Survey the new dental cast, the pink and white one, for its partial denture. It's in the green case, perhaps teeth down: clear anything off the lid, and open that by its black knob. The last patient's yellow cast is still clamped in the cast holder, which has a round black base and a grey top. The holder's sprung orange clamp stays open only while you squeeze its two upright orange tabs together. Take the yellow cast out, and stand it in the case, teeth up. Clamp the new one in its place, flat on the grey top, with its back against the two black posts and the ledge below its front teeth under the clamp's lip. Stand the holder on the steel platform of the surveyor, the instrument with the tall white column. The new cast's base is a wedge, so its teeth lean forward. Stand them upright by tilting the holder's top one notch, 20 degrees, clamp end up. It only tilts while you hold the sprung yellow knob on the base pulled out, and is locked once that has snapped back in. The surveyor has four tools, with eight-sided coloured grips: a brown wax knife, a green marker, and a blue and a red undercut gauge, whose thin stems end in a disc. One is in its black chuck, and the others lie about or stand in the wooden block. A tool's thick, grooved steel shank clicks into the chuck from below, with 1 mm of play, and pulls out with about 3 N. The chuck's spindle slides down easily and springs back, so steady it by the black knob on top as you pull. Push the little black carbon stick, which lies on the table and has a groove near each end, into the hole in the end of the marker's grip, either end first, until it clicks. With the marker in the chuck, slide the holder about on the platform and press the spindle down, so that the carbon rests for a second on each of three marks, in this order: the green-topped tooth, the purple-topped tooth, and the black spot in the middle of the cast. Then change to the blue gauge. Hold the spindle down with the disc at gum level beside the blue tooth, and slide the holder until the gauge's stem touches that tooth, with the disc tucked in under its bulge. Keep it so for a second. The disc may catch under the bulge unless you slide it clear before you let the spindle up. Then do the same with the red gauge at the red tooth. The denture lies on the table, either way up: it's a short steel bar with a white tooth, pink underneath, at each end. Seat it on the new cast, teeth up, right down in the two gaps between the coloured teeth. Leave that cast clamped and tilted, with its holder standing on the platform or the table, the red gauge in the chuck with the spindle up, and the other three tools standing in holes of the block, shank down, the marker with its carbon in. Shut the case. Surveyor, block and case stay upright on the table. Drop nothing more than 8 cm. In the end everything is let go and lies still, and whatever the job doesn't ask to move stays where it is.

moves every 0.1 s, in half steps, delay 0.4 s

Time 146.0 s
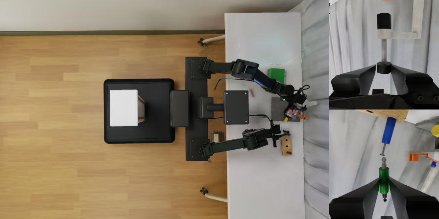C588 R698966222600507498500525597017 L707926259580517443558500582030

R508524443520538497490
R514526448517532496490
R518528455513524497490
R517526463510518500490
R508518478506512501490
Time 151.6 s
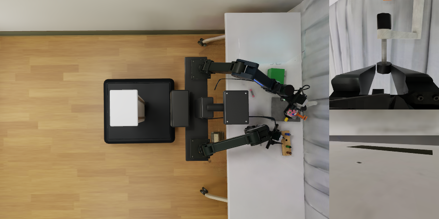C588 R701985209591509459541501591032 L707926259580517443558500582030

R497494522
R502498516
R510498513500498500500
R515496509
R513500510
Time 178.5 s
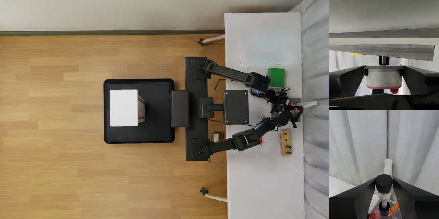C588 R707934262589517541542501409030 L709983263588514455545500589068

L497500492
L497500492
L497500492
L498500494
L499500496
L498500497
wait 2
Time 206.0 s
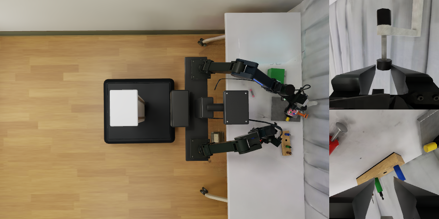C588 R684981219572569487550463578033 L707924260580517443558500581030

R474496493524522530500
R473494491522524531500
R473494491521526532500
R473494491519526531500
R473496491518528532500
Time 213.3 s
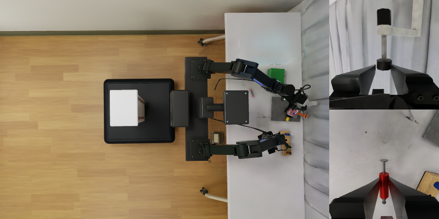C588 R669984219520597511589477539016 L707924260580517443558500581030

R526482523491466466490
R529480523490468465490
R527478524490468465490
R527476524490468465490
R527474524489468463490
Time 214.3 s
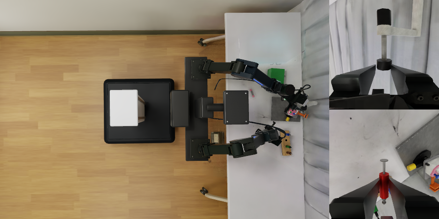C588 R676978228555582517543455578016 L707924260580517443558500581030

R527472527483474460490
R524472527482476461490
R524472527482476461490
R524472527483478460490
R522472528482478458490
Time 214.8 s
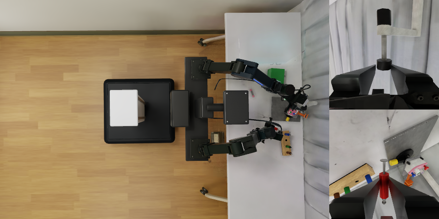C588 R680974233570568522514457589016 L707924260580517443558500581030

R521470529480480459490
R522468528480480459490
R524468530481482457490
R523470533481482457490
R526468538482484455490
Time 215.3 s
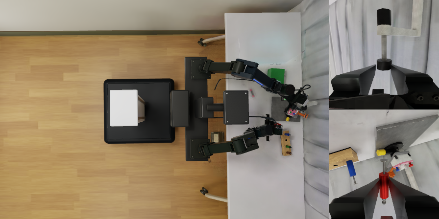C588 R684970238582551526489470595016 L707924260580517443558500581030

R529464543485484456490
R538470554492482458490
R544478562497482461490
R529484549502486473490
R525486541503488482490
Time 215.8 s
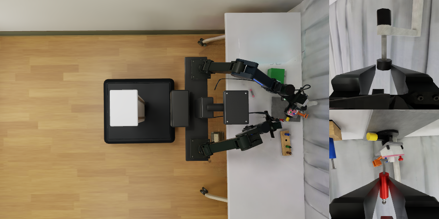C588 R689967244590531530471490595016 L707924260580517443558500581030

R529486536503490485490
R526490536503490488490
R517494530503490490490
R516494523502494493490
R514496517500496497490
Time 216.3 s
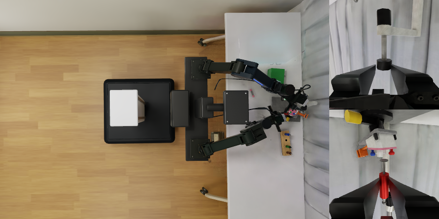C588 R699965254592513537462499593016 L707924260580517443558500581030

R512496516
R511498514
R510500513
R510500513
R510498513
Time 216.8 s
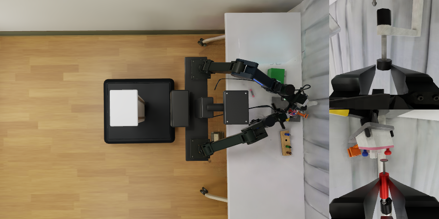C588 R704964259591510540460499592016 L707924260580517443558500581030

R506498511
R501498507
R497500505
R498496507502496496490
R498496507502496496490
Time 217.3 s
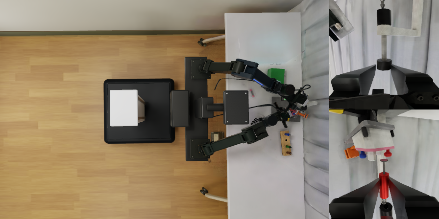C588 R707964260591510540460499592016 L707924260580517443558500581030

R498496507502496496490
R498494504
R498496504
hold
hold
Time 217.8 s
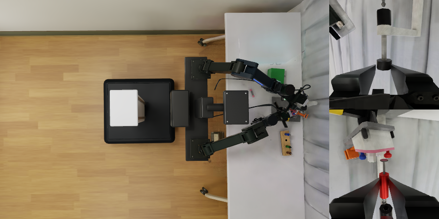C588 R707965260591510540459499591016 L707924260580517443558500581030

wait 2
R498492501
R498486501
R498480501
R498480501
R499482498
R500480500
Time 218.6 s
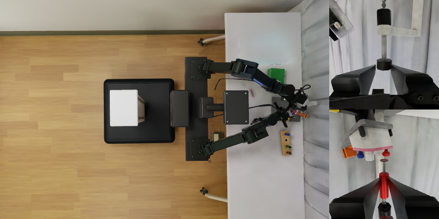C588 R707964261591508542458499591016 L707924260580517443558500581030

R500476500
R500478500
R500482500
R500484500
R500484500
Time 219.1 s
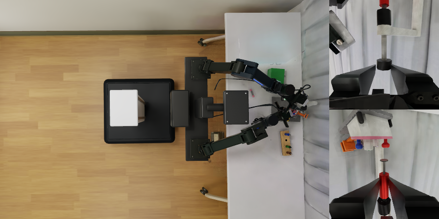C588 R707960261590509542458499591016 L707924260580517443558500581030

R500484500
R501484502
R501484502
R500488500
R500494500
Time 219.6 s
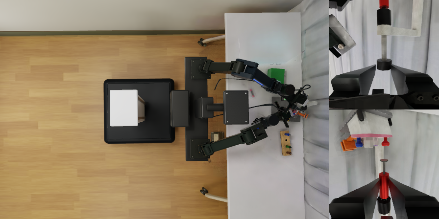C588 R707960261590510542458499591016 L707924260580517443558500581030

R500496500
hold
hold
hold
hold
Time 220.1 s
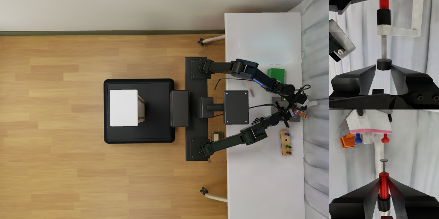C588 R707958261590509542458499591016 L707924260580517443558500581030

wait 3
R500500500
R502500499
R500500500499500498521
R500500500499500498521
R500504500500500500515
R500522500498500507500
R500526500496500508500
R499526498496500508500
R499520498498500507500
R500510500 L500500500498500501531
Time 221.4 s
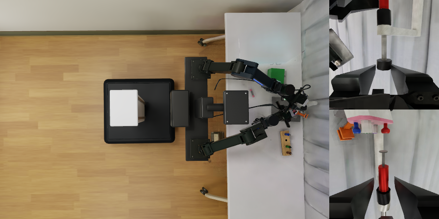C588 R707955261591505542458500591035 L707924260580517443558500581030

R500506500 L500500500500500500531
L504498505499496498522
L513494520500490497505
L515492522499490496500
L511494517500492497500
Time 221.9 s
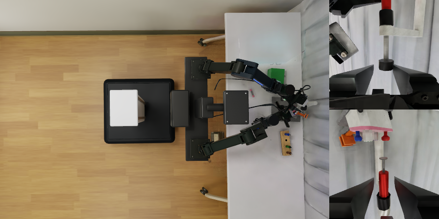C588 R707958261590508542458500591035 L706925258578518440560500580046

L507494509
R483496475500490497500 L502498503
R467494452502482496500
R464476439502476496500
R466458445501474494500
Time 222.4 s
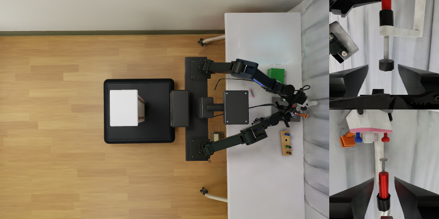C588 R707958261590509542458500591035 L706924259580518442559500581060

R478448472499478496521 L481494521
R488450489496486498521 L458490541
R493452498494490502511 L447482552
R495470497495492504500 L462482533
R498470491495494507500 L463506527498500497500
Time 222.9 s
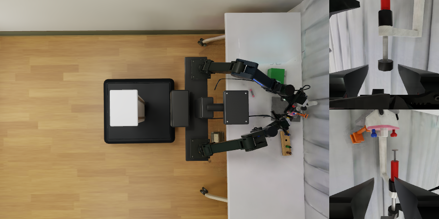C588 R701955250583508554445499584040 L706925260580518443558500581060

R499460493495492507500 L454530532
R502448493495492504500 L456530535499498498500
R501452494495492504500 L477536516499496496525
R499458496494492505500 L493552498498494494525
R499454496494492505500 L498570491499494496514
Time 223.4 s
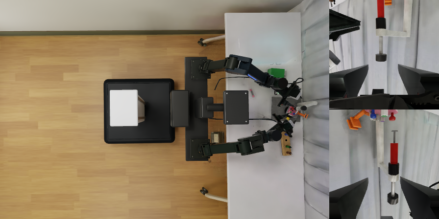C588 R700945249579512561439499579056 L696925270581518444557501582060

R499466496497494502500 L498548494
R499472506 L499542493496494495500
R501472514497496502500 L503554490496492495500
R501462520 L500576490498492497500
R500470513 L499548496498494497500
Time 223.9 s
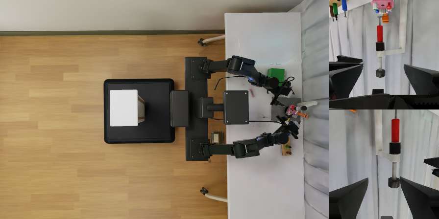C588 R700934248574516565434499575056 L692939273583518447554500584084

R499482518 L501542494498494497500
R502482524 L501552492496494495500
R502476532 L500574490496494498500
R503480520 L499548493498496497500
R502486506 L511538488498496497500
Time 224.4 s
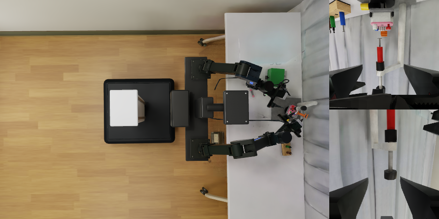C588 R700929251572518567432499574056 L693952271586516452549499587084

R502490499 L521546481496496495500
R502490499 L516556482
R502490499 L521548481
R502490499 L529534479
R502490499 L528534480
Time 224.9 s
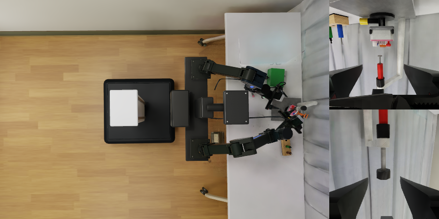C588 R700927256572518567432499573056 L695966269589513455545500589084

R502492499 L513528487
R500494500 L508524491
L511522488
L510524487
L507522489
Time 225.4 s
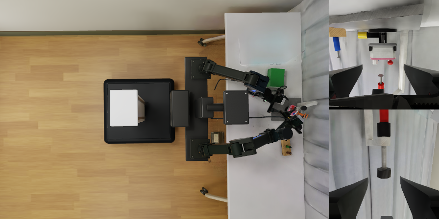C588 R700926256573518566432500574056 L701976265589512456544500590084

L505520491
L505520493
L504520492
L504520492
L502516493
